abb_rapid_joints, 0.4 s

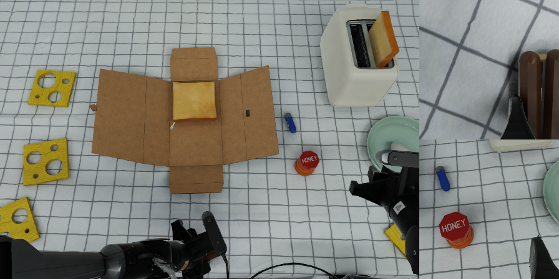R joints -7 40 -34 2 43 -1, 216 -316 192, 71 -6 -70, -9 -100 0, 16. L joints -75 86 -32 11 19 -19, 82 30 17, 14 -31 -94, -92 -40 0, 44. Camera -2 7 857, 39 1 -92, 1 -100 0
T_ROB_R: MoveAbsJ [-6.5,39.5,-33.9,2.4,42.7,-0.5], vmax, fine, tool0;
T_ROB_R: g_MoveTo 16.2;
T_ROB_L: MoveAbsJ [-75.3,86.4,-32.0,10.9,19.4,-19.4], vmax, fine, tool0;
T_ROB_L: g_MoveTo 44.4;

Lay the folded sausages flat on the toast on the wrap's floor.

T_ROB_R: g_MoveTo 16.0;
T_ROB_L: MoveAbsJ [-75.3,77.8,-38.9,6.4,34.5,-14.4], vmax, fine, tool0;
T_ROB_L: g_MoveTo 0.0;
